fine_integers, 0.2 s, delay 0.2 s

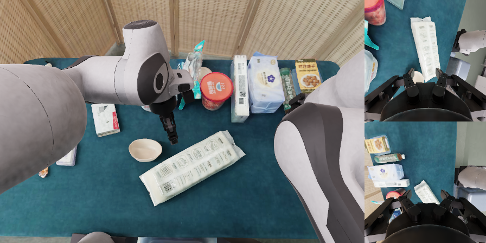R 338 -241 321, 3 0 -100, -100 0 -3, 85. L 374 45 179, -37 -19 -91, -84 -33 42, 61. Camera 157 -3 832, 36 2 -93, 9 -100 1
33814,-24137,32130,-22121,22066,-368,8493,37380,4526,17918,22794,-15337,-2903,6101

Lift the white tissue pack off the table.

33813,-24138,32129,-22121,22067,-367,8493,39073,-731,13142,22703,-13394,-3504,6100
